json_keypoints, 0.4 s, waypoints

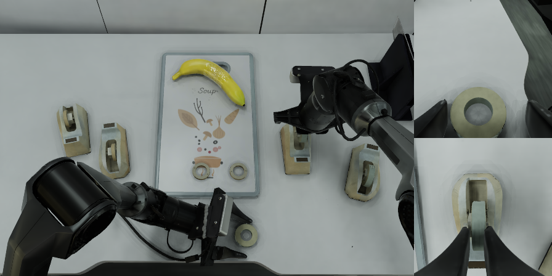R 376 -193 100, 14 1 -99, 3 -100 -1, 11. L 171 -68 14, -16 -83 -54, -99 17 2, 66. Camera 5 1 875, 41 1 -91, 1 -100 0
{"right": {"points": [359.8, -194.9, 218.4, 376.0, -177.7, 99.7, 376.9, -209.1, 99.5]}, "left": {"points": [189.3, 32.0, 78.8, 128.2, -60.2, 15.5, 213.0, -74.8, 13.4]}}

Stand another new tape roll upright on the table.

{"right": {"points": [358.3, -195.8, 192.0, 375.1, -184.9, 73.2, 375.6, -204.9, 73.1]}, "left": {"points": [192.2, 28.0, 79.4, 133.4, -65.9, 16.6, 218.0, -79.9, 16.7]}}
